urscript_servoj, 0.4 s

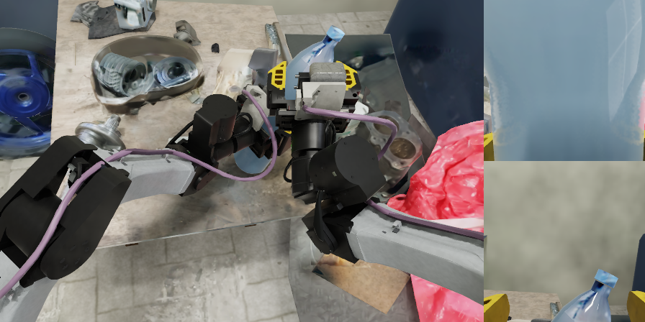R joints 37 86 41 66 39 -22, 388 -150 339, 96 -7 29, -11 -98 14, 72. L joints -41 134 87 40 15 3, 460 -146 149, 55 -82 -13, -83 -55 -2, 77. Camera -2 8 700, 53 -11 -84, -6 -99 9
servoj([0.6374, 1.5012, 0.7215, 1.1529, 0.6773, -0.3894]) # right
rq_move(59) # right
servoj([-0.7152, 2.3408, 1.5150, 0.6921, 0.2644, 0.0492]) # left
rq_move(47) # left

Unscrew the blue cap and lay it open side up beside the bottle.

servoj([0.6724, 1.5279, 0.7066, 1.3430, 0.7310, -0.4110]) # right
rq_move(62) # right
servoj([-0.7493, 2.3862, 1.4307, 1.0702, 0.2783, -0.0266]) # left
rq_move(76) # left
